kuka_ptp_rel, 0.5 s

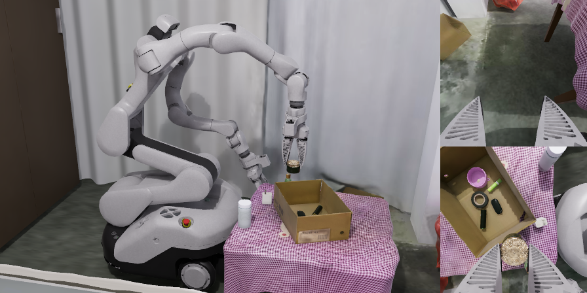R joints 68 -2 -154 -69 -93 31 -48, 574 -121 185, 1 1 -100, -98 19 0, 54. L joints 67 1 1 -102 1 55 0, 433 230 -143, 50 1 -86, -2 -100 -2, 119. Base. Camera 682 -1845 878, -22 91 -34, 97 24 0

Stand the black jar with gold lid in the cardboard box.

R: PTP_REL {A1 -3.78, A2 0.20, A3 -0.95, A4 8.73, A5 -5.15, A6 -2.96, A7 -6.18}
R: GRIP(47.5)
